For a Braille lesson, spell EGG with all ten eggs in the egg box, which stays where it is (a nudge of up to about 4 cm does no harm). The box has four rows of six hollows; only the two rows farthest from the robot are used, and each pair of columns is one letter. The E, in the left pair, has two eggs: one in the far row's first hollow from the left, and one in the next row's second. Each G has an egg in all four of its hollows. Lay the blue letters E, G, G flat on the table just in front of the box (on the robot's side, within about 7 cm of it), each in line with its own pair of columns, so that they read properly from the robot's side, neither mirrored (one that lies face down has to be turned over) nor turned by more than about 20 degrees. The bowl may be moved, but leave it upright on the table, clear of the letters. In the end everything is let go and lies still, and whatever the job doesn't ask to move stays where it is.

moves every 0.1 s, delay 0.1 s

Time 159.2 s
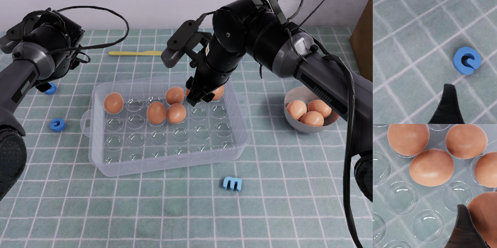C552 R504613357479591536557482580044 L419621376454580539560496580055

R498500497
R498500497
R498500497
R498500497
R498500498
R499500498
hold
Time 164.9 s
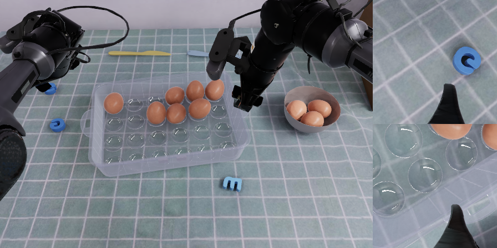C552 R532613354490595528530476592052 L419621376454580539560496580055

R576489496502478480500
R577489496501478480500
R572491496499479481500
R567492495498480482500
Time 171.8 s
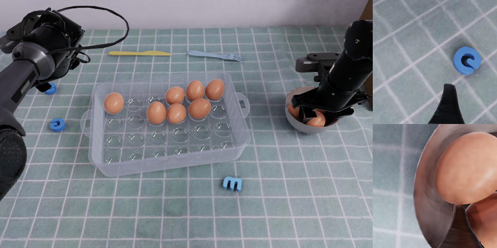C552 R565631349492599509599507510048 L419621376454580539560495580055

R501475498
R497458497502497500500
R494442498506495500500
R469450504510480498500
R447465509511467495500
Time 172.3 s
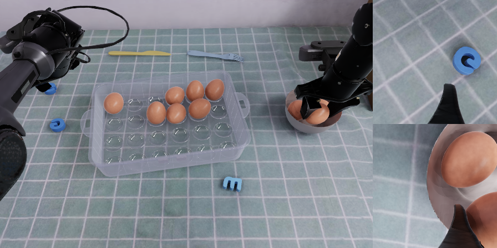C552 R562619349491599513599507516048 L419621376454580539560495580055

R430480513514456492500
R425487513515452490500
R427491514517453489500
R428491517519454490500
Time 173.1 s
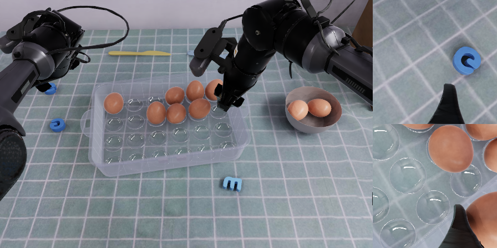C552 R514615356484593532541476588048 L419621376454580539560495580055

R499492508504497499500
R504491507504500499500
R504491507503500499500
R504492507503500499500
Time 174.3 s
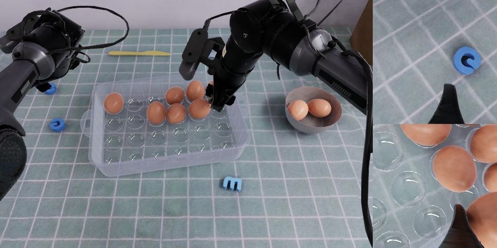C552 R513614358483592535538473589048 L419621376454580539560495580055

R503497502
R503499501
R503499500
R503499500
R503499500
R503500500
R503500500
R503499500
R503500500
R503500500
R503500500
R506511503504496494500
R509522507508492488500
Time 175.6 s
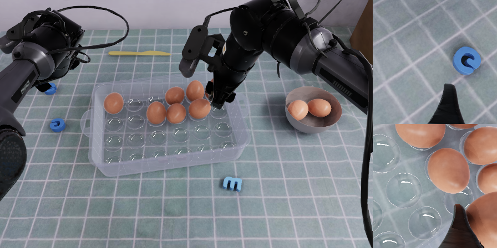C552 R513614358484592536537472588048 L419621376454580539560495580055

R507528508508492489500
R502526507506494493500
R497524505503496498500
R496523503
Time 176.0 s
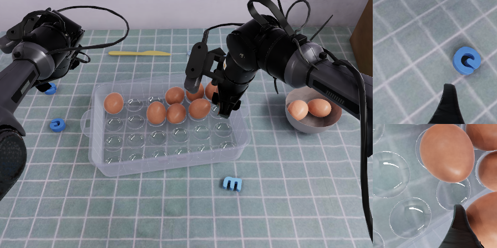C552 R517622361491591542528462588048 L419621376454580539560495580055

R496522502
R497520502
R497514501
R498508499
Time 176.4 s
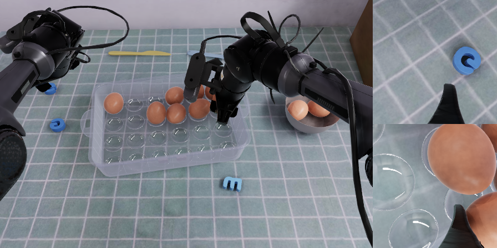C552 R516628362490590542527462589048 L419621376454580539560495580055

R498504499
R498503499
R498503499
R498503499
R498503499
R498503499
R498503499
R499503498
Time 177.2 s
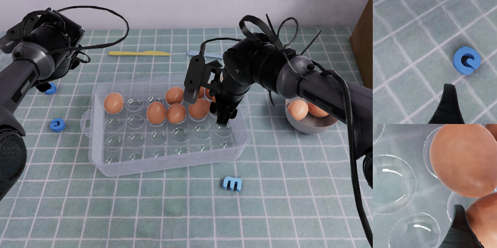C552 R516629362490590542527462588048 L419621376454580539560495580055

R499502499
hold
hold
hold
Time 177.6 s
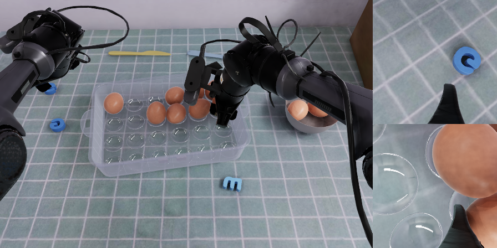C552 R516629362490590542527462589048 L419621376454580539560495580055

hold
R500500500500500500514
R500499500500500500508
hold
hold
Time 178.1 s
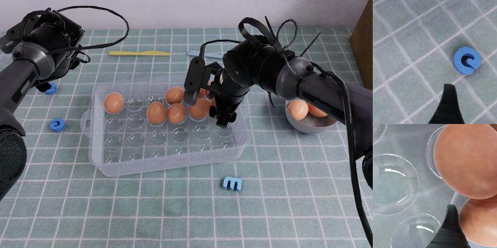C552 R516629362490590541527462589057 L419621376454580539560495580055

hold
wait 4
R501486497
R501471495
R507459492498508504500
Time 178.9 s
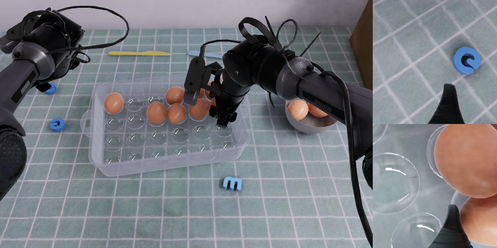C552 R516628361491591541526463589056 L419621376454580539560495580055

R513450490496515508500
R522462490492531516500
R531478492488543522500
R538490494486551525500
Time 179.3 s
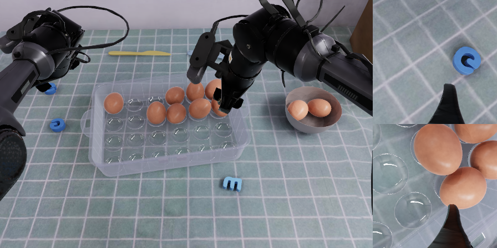C552 R521614359490591539553471580056 L419621376454580539560495580055

R542497493484554525500
R540499491484555525500
R538497491484555525500
R537497491485555525500
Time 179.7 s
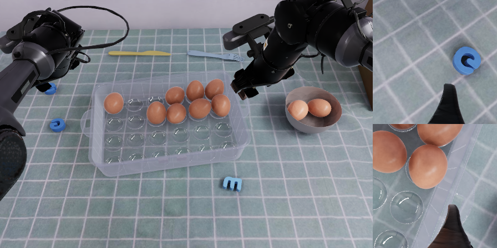C552 R534613357488594532594499535056 L419621376454580539560495580055

R537496491485555525500
R537496491484555525500
R536496491484555524500
R535496491484555524500
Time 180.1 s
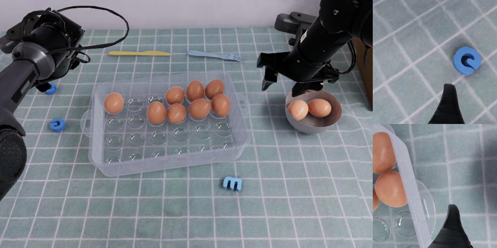C552 R545612356484595528596522480056 L419621376454580539560495580055

R534496490484555524500
R536496490484554524500
R539496489484554523500
R538496489483554523500
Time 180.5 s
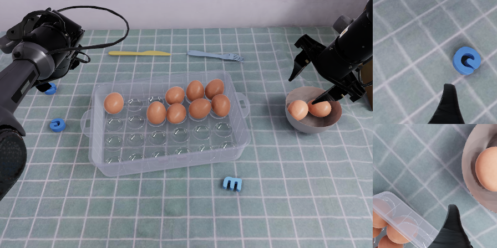C552 R559611354477594526551534421056 L419621376454580539560495580055

R535496489483554524500
R521497492488537517500
R508498494493519510500
R500499495496506504500
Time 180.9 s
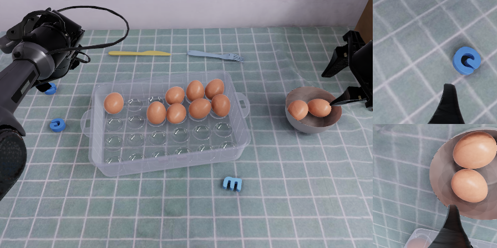C552 R568610352473593526506529404056 L419621376454580539560495580055

R498499495498502503500
R499499495498502502500
R499499496
R499499495498501502500
R499499496
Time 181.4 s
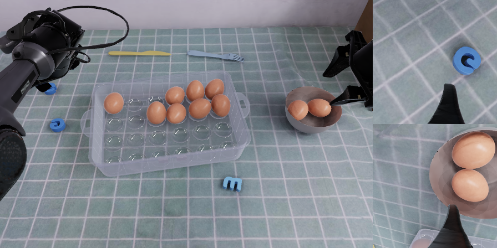C552 R568610352472593526502528404056 L419621376454580539560495580055

R499499496
R500510500499495488500
R501522505499489475500
R502530510499485466500
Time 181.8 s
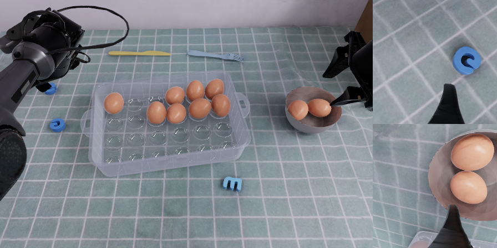C552 R568611352477594525507527404056 L419621376454580539560495580055

R504534512499485462500
R506532512500490473500
R507530511501495485500
R507526510501499494500
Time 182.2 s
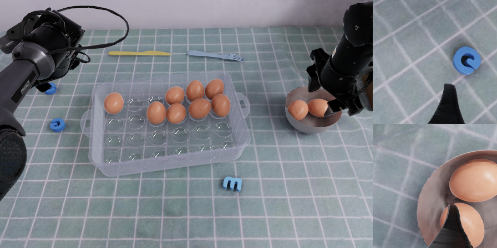C552 R568623355509597521532517407056 L419621376454580539560495580055

R506524509
R504522505
R504520504
R504514501
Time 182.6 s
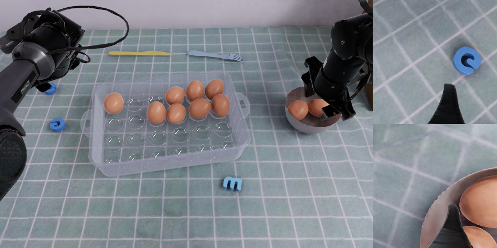C552 R569630358510597523534518408056 L419621376454580539560495580055

R504509499
R504506498
R504505498
R504505498
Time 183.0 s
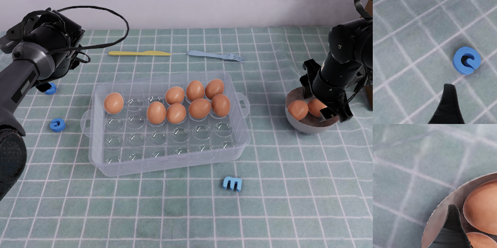C552 R569631358510597523534518408056 L419621376454580539560495580055

R504505498
R504505498
R504504498
R503503499
R502501500
hold
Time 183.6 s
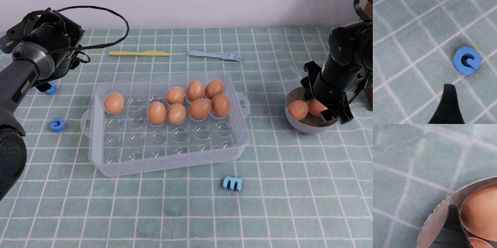C552 R570632358511597522533517407056 L419621376454580539560495580055

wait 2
R500499500500500500495
R500499500500500500495
R500499500500500500490
R500500500500500500490
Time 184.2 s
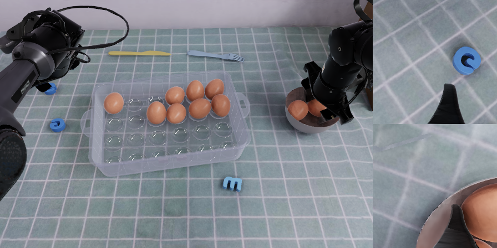C552 R570632358511597522533517407048 L419621376454580539560495580055

R500499500500500500490
R500499500500500500490
R500500500500500500495
R500500500500500500495
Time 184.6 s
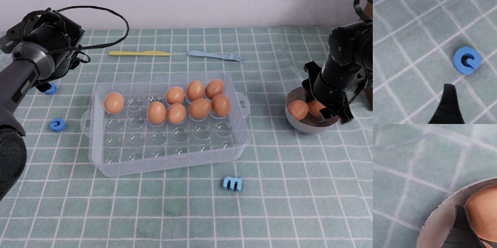C552 R570632358511597522533517407047 L419621376454580539560495580055

R500487498500500500495 L503492478502501493500
R499475496500500500505 L507485455503502487500
R494457493500498499500 L510479436506502481500
R488441493502497499500 L510476429509500478500
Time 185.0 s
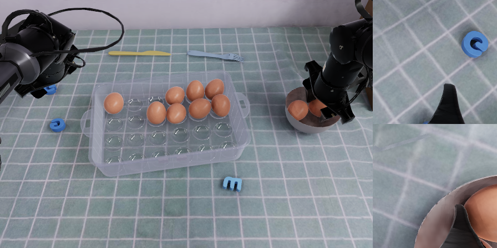C552 R570628357511597521532516407047 L421616364464583542562488578055

R463445496506483493500 L511477426511499477500
R441457498509470487500 L511477426512498477500
R423472501511461483500 L511479430512497479500
R418480503512459482500 L511480434511497482500
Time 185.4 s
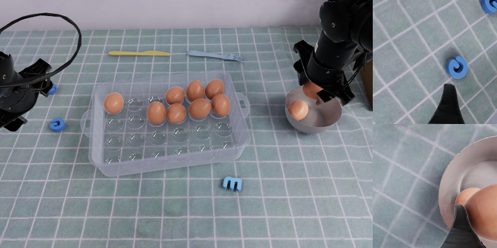C552 R555615356516594530557517419047 L424607338484584552553463576055

R418483507514459482500 L507488459507498488500
R419486509515459481500 L504496482503499494500
R419489509515459480500 L501502496
R418490508516459480500 L499504499
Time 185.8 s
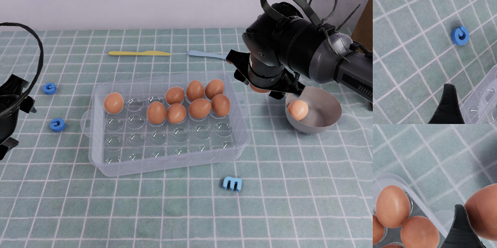C552 R532612358516586548586512451047 L426603328492582557547453575055

R417489507517458480500 L499503500
R416488506518458480500 L499503500
R416489505518460481500 L499503500
R417491505518463482500 L499503500
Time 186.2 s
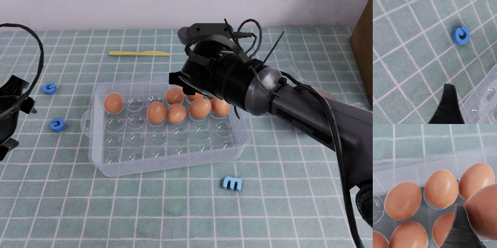C552 R502611361504573569600492502047 L426603328492582556547453575055

R424493503517466484500 L499502500
R431495502517468485500 L499503500
R456494501512479490500 L499503500
R477492500507489495500 L499503500
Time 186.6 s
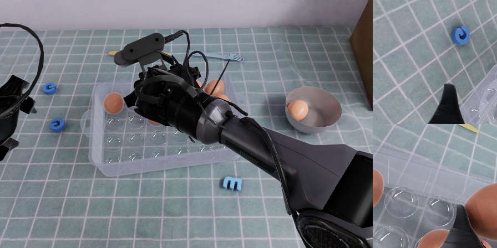C552 R481614363490562578590472534047 L426603328492582556547453575055

R490491499504496499500 L499503500
R495489500503498501500 L499503500
R495490500502498501500 L499502500
R495491499 L499502500
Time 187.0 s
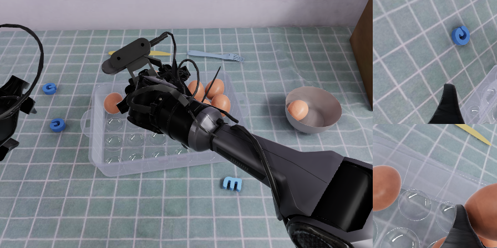C552 R479613363489561579588469536047 L426603328492582557547453575055

R495491499
R496491499
R496491499
R496492499
R495492499
R496492499
R496491499
R496492499
R496492499
R496492499
R496492499
R496492499
R496492499
R496493499
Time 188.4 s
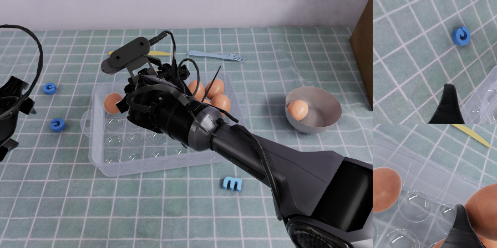C552 R479613363488560579588469536047 L426603328492582557547453575055

R497495499
R498497499
R499498498
R498498498
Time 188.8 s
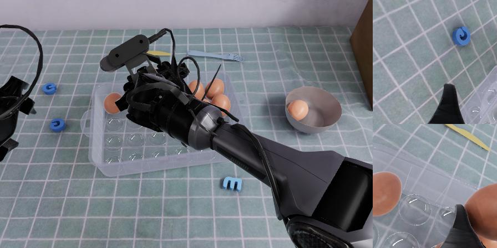C552 R479612363488560579588469537047 L426603328492582557547453575055

R498498499
R497511504498498502500
R495523510497496503500
R494530512497496503500
R497533513498498501500
R498527510
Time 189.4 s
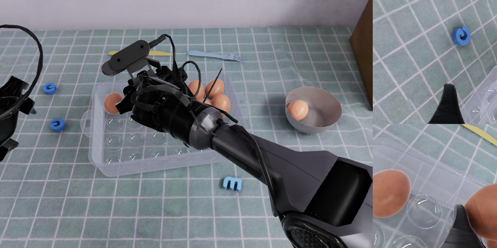C552 R477618366483561578587472540047 L426603328492582557547453575055

R497520507
R497515506
R498512506
R500508504
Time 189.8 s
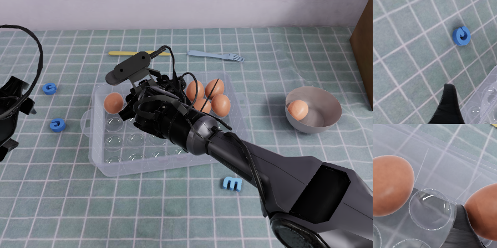C552 R476625368483561577587472541047 L426603328492582557547453575055

R501505503
R500502502
R500502501
R501502501
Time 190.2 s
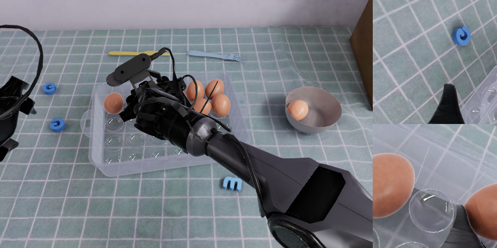C552 R476626368483561577587472541047 L426603328492582557547453575055

R501502501
R501502501
R501502501
R501502501
R501502501
R501502501
R501502501
R501502501
R501502501
R501502501
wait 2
R501501500499500500514
R501501500499500500508
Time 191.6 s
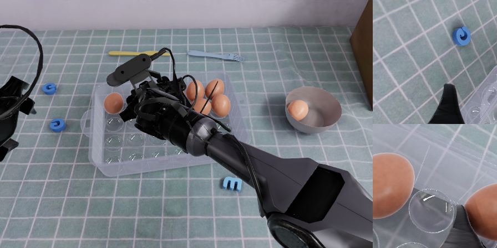C552 R476627369483561577587473541052 L426603328492582557547453575055

hold
hold
hold
hold
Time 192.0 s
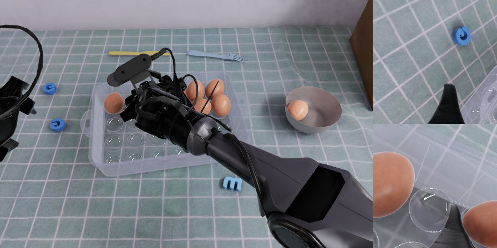C552 R476627369483562577587473541055 L426603328492582557547453575055

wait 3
R501486496
R503473491
R518462485498499495500
R531456480496498490500
R553469480492495481500
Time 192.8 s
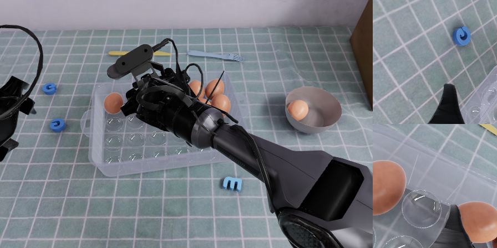C552 R480616365484564576585470543055 L426603328492582557547453575055

R571485484488494474500
R583498487484490472500
R588504488481487472500
R586503486480484476500
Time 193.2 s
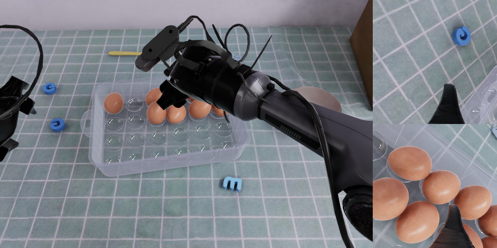C552 R505611361496577563570457557055 L426603328492582557547453575055

R584501484480482479500
R582500483480479483500
R582501482480477485500
R581501481482476489500
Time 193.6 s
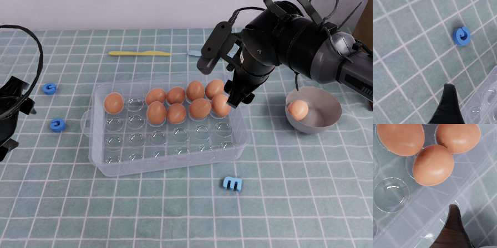C552 R533609357501590544547460579055 L426603328492582557547453575055

R580500480483475492500
R571500482485476496500
R562500483487476499500
R536501486491484501500
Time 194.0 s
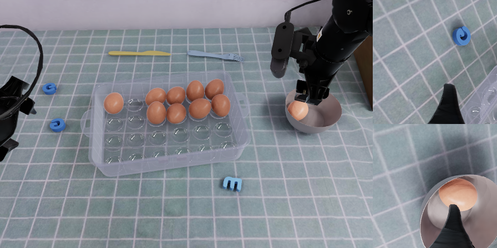C552 R559608353496596529522473594055 L426603328492582557547453575055

R515502488495491501500
R501503491497497501500
R496503492
R496502493
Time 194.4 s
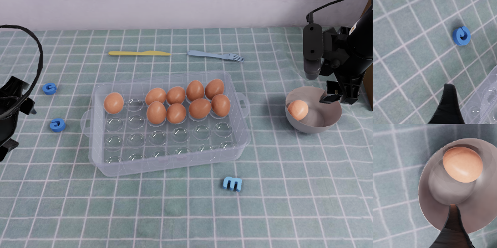C552 R564608352494596526516475596055 L426603328492582557547453575055

R496503493
R497503494
R497502494
R496502494
R497502494
R497502494
R497502494
R497502494
R497502494
R497502494
R497502495
R498501497
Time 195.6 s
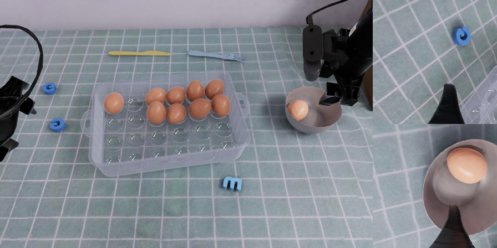C552 R563608351493597525516477596055 L426603328492582557547453575055

R498500499
R499500499
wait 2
R496512504497499500504
R493524509495498501500
R490533513493498502500
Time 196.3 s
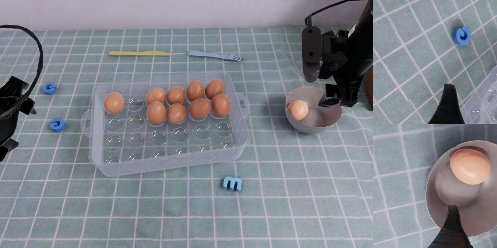C552 R562611351493597522515479597058 L426603328492582557547453575055

R489538515492498502500
R491535513495498501500
R493532510
R494527508
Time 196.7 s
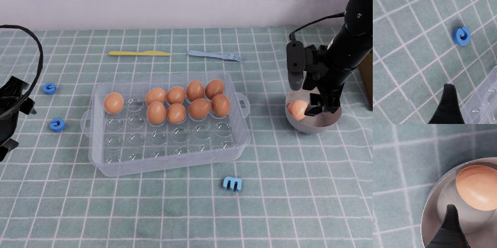C552 R560623354491599514514487598058 L426603328492582557547453575055

R495525509
R496523508
R497523506
R498517504
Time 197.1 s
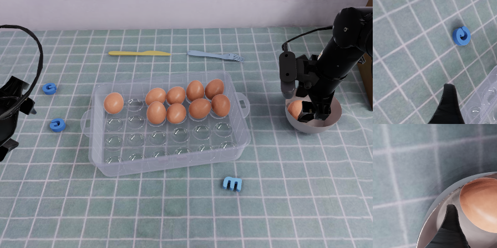C552 R559629356491598515514486598058 L426603328492582557547453575055

R498511503
R498506502
R499505502
R499505502
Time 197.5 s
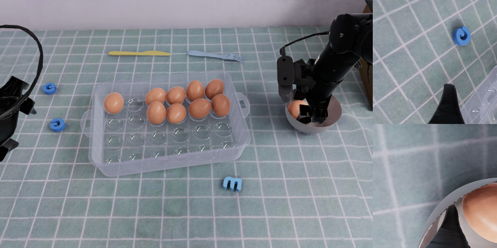C552 R559631357491598515513486598058 L426603328492582557547453575055

R499505502
R499505502
R499505502
R499504501
R499503501
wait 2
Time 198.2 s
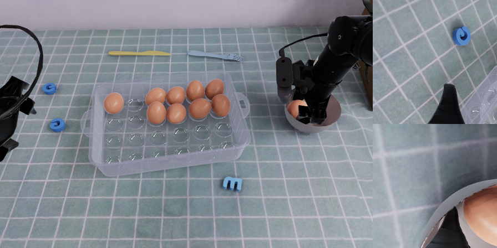C552 R559632357491598515513486598058 L426603328492582557547453575055

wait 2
R500500500500500500495
R500500500500500500495
R500500500500500500490
R500500500500500500490
